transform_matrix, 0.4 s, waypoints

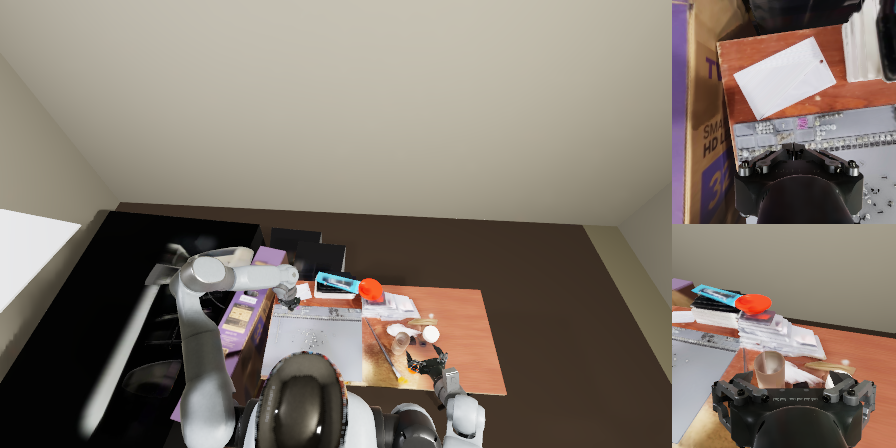R 303 -344 169, 79 21 -58, 26 -97 0, 102. L 473 166 29, 0 0 -100, -12 -99 0, 3. Camera -60 -46 1337, 62 3 -79, 6 -100 1
right matrix: 0.559 0.261 0.787 0.303 0.148 -0.965 0.214 -0.344 0.816 -0.003 -0.578 0.169; gripper: 0.102
left matrix: 0.993 -0.119 0.000 0.473 -0.119 -0.993 -0.003 0.166 0.000 0.003 -1.000 0.029; gripper: 0.003

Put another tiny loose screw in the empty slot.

left matrix: 1.000 0.000 -0.001 0.492 0.000 -1.000 -0.005 0.169 -0.001 0.005 -1.000 0.013; gripper: 0.000
